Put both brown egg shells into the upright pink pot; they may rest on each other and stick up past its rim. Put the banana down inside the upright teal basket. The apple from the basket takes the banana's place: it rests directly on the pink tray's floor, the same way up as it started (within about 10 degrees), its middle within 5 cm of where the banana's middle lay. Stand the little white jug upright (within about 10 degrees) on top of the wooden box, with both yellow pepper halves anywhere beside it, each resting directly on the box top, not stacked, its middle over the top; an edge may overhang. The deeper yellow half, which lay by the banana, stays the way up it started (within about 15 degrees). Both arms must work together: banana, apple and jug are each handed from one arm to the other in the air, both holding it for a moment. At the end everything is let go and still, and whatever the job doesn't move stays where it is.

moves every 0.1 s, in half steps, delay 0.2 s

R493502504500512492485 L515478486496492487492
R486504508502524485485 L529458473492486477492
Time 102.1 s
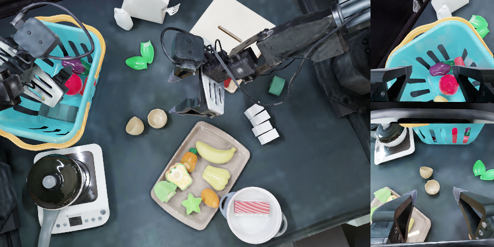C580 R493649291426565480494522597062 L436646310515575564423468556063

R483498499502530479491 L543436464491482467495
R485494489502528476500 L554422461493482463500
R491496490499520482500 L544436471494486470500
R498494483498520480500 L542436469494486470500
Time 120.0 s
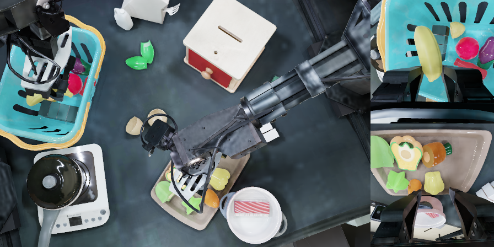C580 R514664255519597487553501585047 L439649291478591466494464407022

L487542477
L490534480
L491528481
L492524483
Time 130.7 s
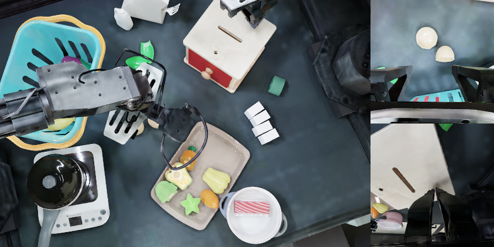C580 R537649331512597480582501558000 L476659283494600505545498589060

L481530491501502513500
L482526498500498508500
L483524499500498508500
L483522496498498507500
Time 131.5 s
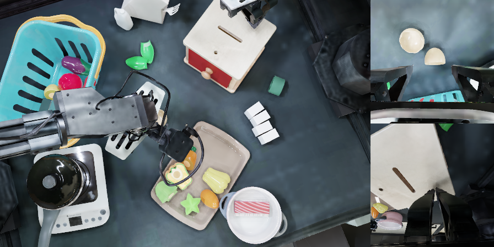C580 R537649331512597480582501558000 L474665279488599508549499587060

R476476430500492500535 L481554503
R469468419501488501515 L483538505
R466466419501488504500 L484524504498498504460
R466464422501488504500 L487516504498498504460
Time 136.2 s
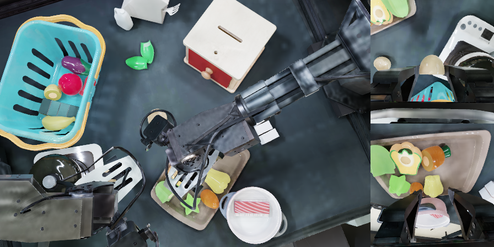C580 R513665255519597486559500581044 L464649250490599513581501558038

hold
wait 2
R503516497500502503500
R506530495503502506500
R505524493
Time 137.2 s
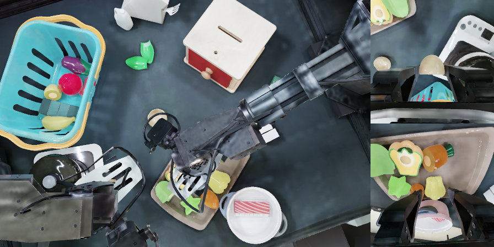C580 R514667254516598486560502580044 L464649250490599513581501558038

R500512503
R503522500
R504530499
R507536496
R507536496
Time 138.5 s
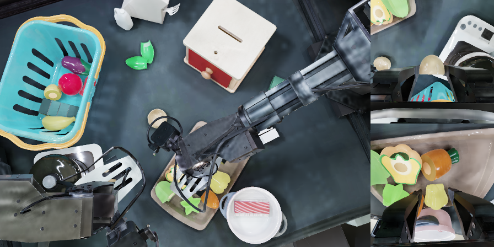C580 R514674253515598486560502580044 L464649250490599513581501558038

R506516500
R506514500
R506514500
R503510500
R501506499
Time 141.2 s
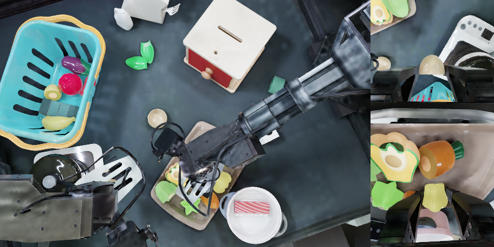C580 R517676252519598488556500583038 L464649250490599513581501558038

R477424508
R483454505
R486472502
R487484501
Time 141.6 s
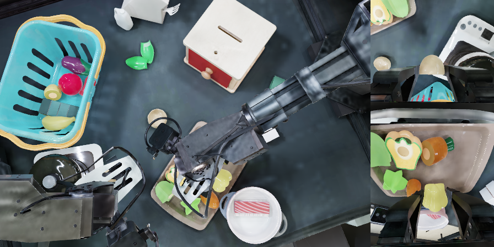C580 R516666253519597488555499584038 L464649250490599513581501558038

R487486501
R489486497
R489488500
R490490501
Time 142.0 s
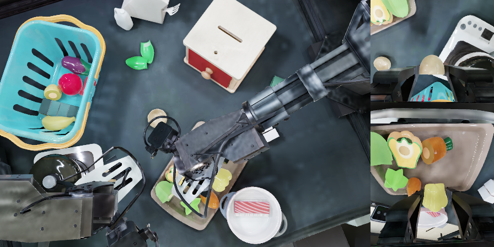C580 R516665253519597488555499584038 L464649250490599513581501558038

R494492500
R497496500
hold
hold
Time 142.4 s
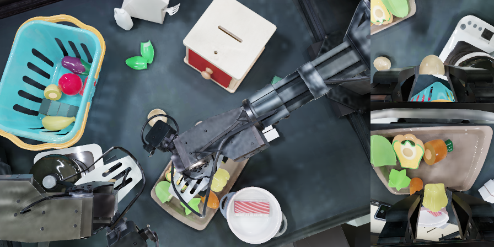C580 R514663254518598487556501583038 L464649250490599513581501558038

hold
R500488524500502500490
R502476547500504500490
R504468570500508500490
R511470580501508499490
R517472580502508496490 L526500493494504497490
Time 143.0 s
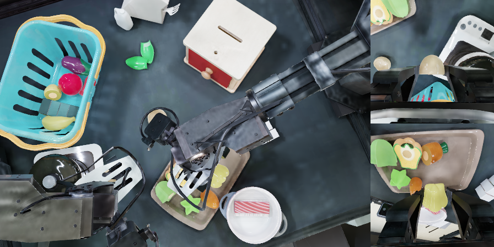C580 R514659257516598486558502582038 L464649250490599513581501558038

R521472579502506496490 L552502485490506495490
R527476576502506496490 L576502479488508492490
R529478576502506496490 L583502478486508491490
R532480576502506496490 L587502477485508489490
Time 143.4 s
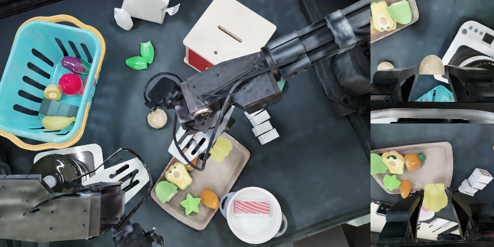C580 R515652271515598485562502579038 L469649248491599510583501556038

R534482578502506496490 L587502477483508491490
R534486578502506496490 L589502475484510488490
R532490579502508496490 L587502477484508488490
R532494579502508496490 L587502480484508488490
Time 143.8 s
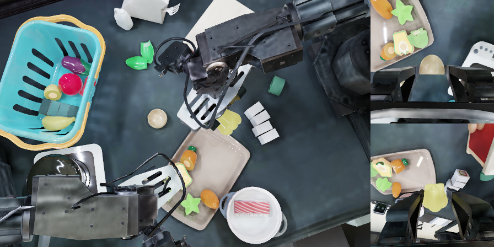C580 R519646284514598485565503576038 L483650244496600502586502551038

R532496582502508496490 L589502478484508488490
R531500581500506494490 L587502480485508487490
R529502582500508494490 L586502481484510485490
R529504582500508494490 L589500481484510485490
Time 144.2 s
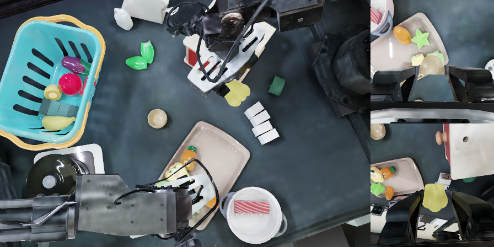C580 R523642297512598485569503572038 L497652239502600493589501545038

R531506581502508493490 L588502484485508484490
R531508578499508493490 L588500484484508482490
R532510579499506493490 L587500480482510481490
R536510578499506493490 L589502481482510481490
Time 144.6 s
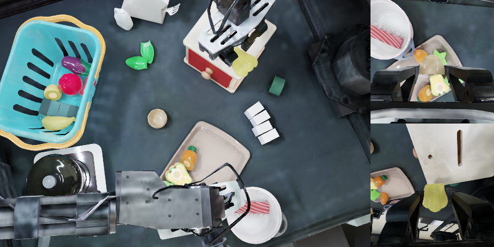C580 R526640312511598484573503568038 L511654235508598484592499538038

R539510575499508493490 L589500481484510480490
R542516570499508493490 L586500481482512478490
R543522564497508494490 L586498481481512477490
R532540541497504494490 L586504481483512475490
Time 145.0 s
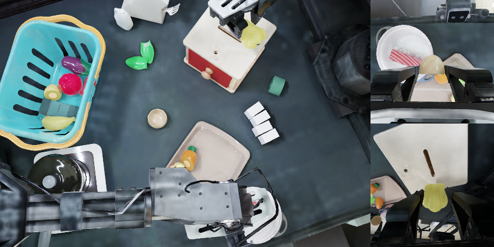C580 R531639325510598484576503565038 L525657230515595474595493531038

R522552521497502494490 L579506482484512477490
R513546505496500493490 L556500490489506483490
R510546499496498493490 L538504497491502487490
R509548498498498491490 L528512501493502490490
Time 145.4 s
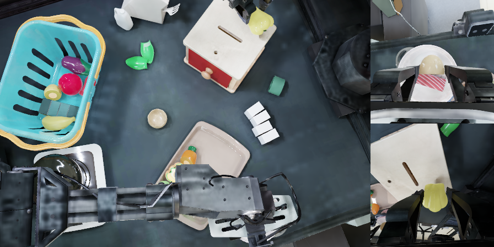C580 R535642333509598484578503562038 L537661226523591464596485524038

R509542498498498491490 L522506504496500490490
R509532498496498493490 L517504509496498493490
R510526496496498493490 L512502508496498493490
R509524498496498493490 L507510507
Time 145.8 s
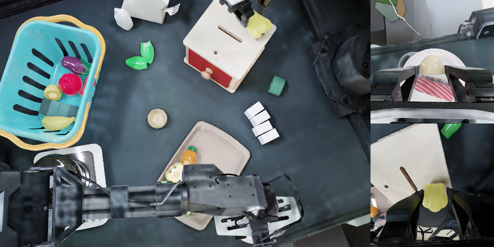C580 R535646333509598484578503562038 L541666225525589461596483522038

R510522496498500491490 L507506510
R509522498498500491490 L505504509
R506516497497500494490 L505504509
R504510499 L504506510
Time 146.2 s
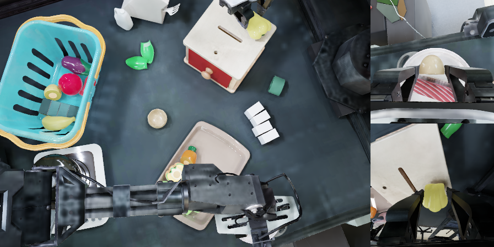C580 R535647333511598484578502562038 L541669225526588461596481522038

R501504499 L504504507
L504496507
L504492507
L504488507
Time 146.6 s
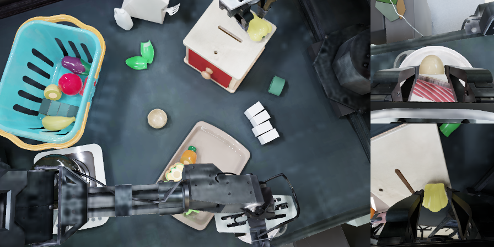C580 R536649333513598483578501562038 L542671225526588461596481522038

L504488507
L504488507
L502492509
L501492504
L501492501
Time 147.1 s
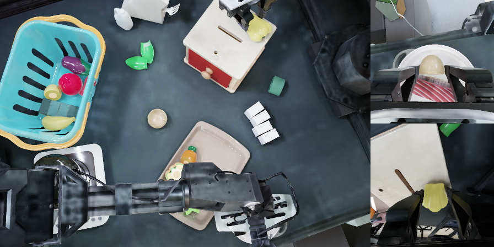C580 R536649333513598483578501562038 L542672225527588460596481523038

L501490501
L503486503
L503486500
L501486501
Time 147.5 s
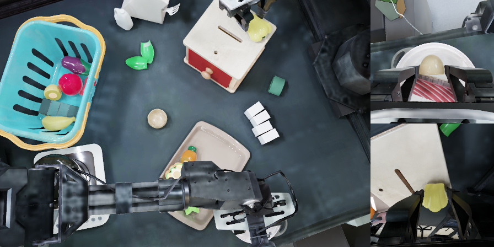C580 R536649333513598483578501562038 L541672226526588460596482523038

L504484502
L503486500
L503488500
L503490500
L501496501
hold
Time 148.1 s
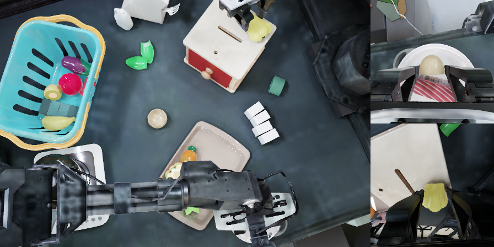C580 R536649333513598483578501562038 L541671226527588460595481523038

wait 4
R500502500500500500514 L501498501501500501514
R500500500500500500514 L501498499501500501510
R500500500500500500513 L501502501501500501509
L500506500
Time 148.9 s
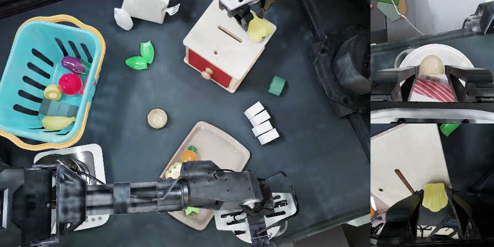C580 R536649333513598483578501562043 L542670226527588460595481523043

L499508499
L497508497
L499508499
R492466500503500506500 L506462500499500496500
R483434502505500509500 L513412502499500490500
R462428506514500515491 L499394514496494493500
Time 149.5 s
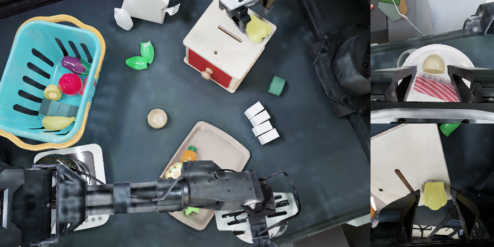C580 R536649333513598483578501562051 L542669226527588461595480523047

R445438505520500519491 L488390525492488494500
R450458499518498516494 L483418529492488497500
R442470496520498519500 L475436534487484498505
R432474500526500522500 L467442541485480498505
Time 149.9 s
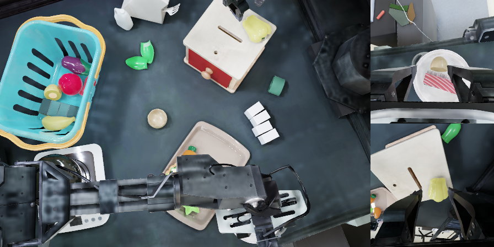C580 R531640334507599490578501562043 L542655228532586459594478527047

R441480500520500519500 L475450532487484498500
R436484499522498518500 L472450537486482497500
R426486503526500519500 L463452534486480497500
R414482501532500525500 L456446541482474495500
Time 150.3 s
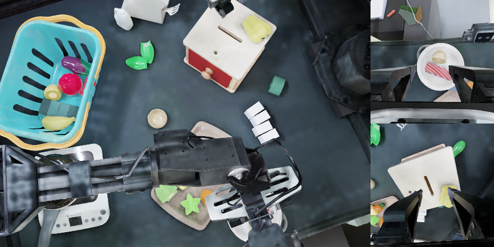C580 R522637334497600502578501562042 L537646235536582457590480538051

R411478501533498527500 L451446545482472495500
R408476500531498528500 L449452545482472495500
R407474502531498528500 L446454542483472496500
R408472503534498528500 L443456539485472495500
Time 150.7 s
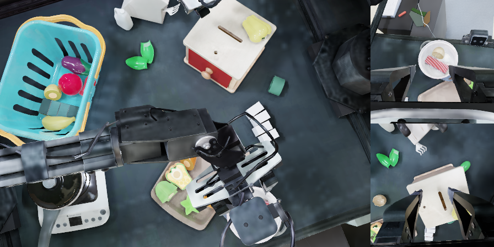C580 R509635335485597519579500561042 L530638242545577455583482552051

R407468502534498528500 L441456536483472494500
R407468499534496528500 L438462536483470494500
R407466499534496528500 L436466537485470495500
R408468500536498530500 L435472538483470496500
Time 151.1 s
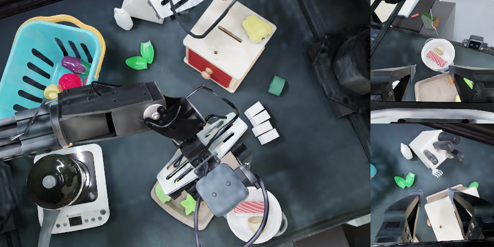C580 R495633336472588537579499561042 L521629249556571457573484567051

R408470500537498531500 L435476541483470496500
R418484499538498533500 L436476543483470496500
R427496497538496533500 L436482545483468496500
R445522494538494533500 L437482547485470495500
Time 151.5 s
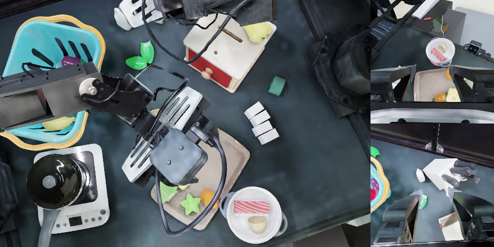C580 R481631338460574555580499560042 L510621256566565462559487580051

R464542490538494530500 L439482548485470495500
R478560488537494526500 L441482549483470494500
R488566490536494521500 L443486550482470495500
R487568495528494518500 L444486551482470495500
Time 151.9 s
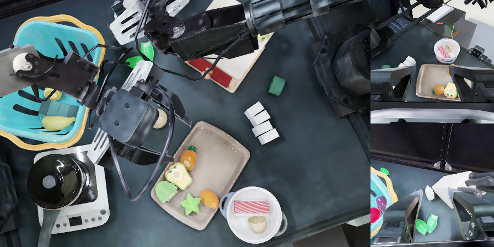C580 R472637338448552568581502559042 L499615265575559470543491590051

R487568501522494512500 L444486551482470495500
R484564506512496508500 L441486549483472494500
R484566509508496503500 L442488546483472494500
R487560509 L439490543483470494500
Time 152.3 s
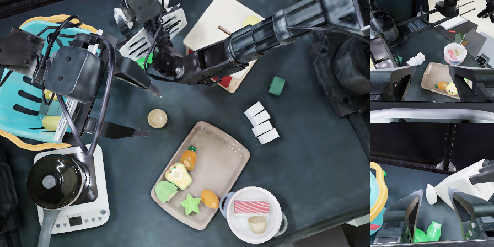C580 R470651339443537574579501561042 L489609274583552479526497597051

R488550511 L439492540485470492500
R490524507 L459502527487480495500
R490504504500500506500 L467506523487484495500
R490494501500500506500 L468510519486484497500
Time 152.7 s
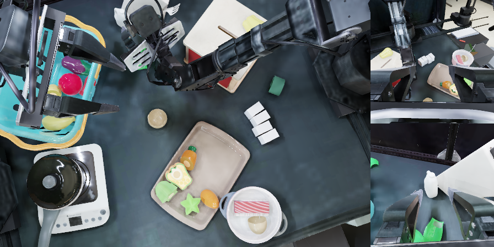C580 R470664340443536573578498562042 L479603281589545491509502600051

R490490501501500507500 L465508521487484495500
R492490500501500507500 L471510519489486497500
R493488501500502506500 L487512518489488497500
R493484501500502506500 L498514515489488500500
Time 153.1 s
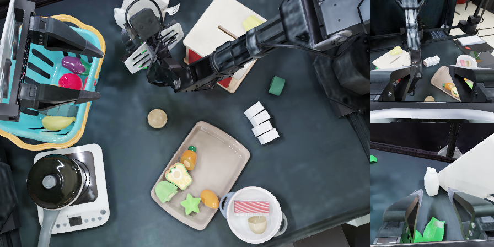C580 R469666340443536573578498562042 L472600285591540498499505600051

R494482503500502506500 L504514516489490500500
R493482501501500507500 L505514514490490498500
R494482500 L505516512492494500500
R496484501 L509518510493496501500
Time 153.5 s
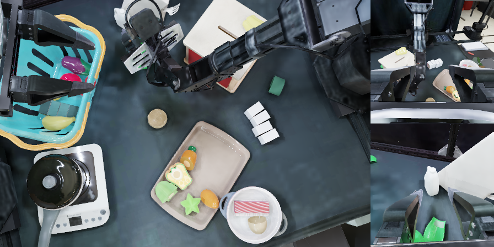C580 R469666340443536573579499562042 L471598287593538503493509599051

R497486503 L515522508493498504500
R497490500 L515522508494500503500
R497490500 L515524505496502504500
R497490500 L513520502
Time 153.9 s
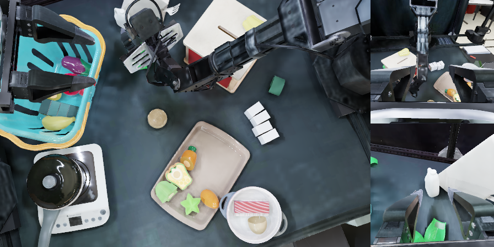C580 R469666340442535574578499562042 L472597288593536506490510599051

R499494499 L511520500
R499494501 L510522502
L510522502496502504500
L507516502
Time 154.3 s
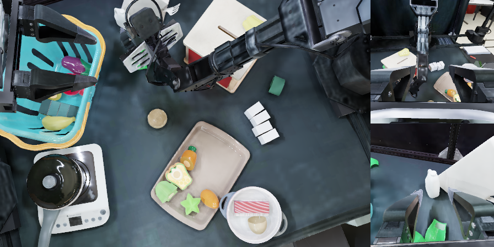C580 R468665340442535574578500562042 L472598289593537505490511599051

L504510499
L501504501
L500504500
hold
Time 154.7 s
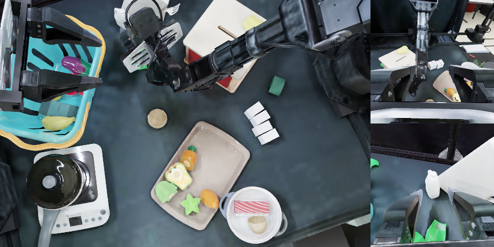C580 R468665340442535574579500562042 L473600289592538504491512599051

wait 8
R491502505500496500500
R484506512500494500500
R484508512
R494510508
R499514501
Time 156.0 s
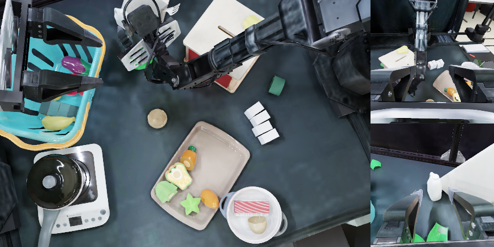C580 R466664341440534572577501564042 L473600289592538504491512599051

R500514497
R503516497
R503516497
R503516497
R497518503
R493518507
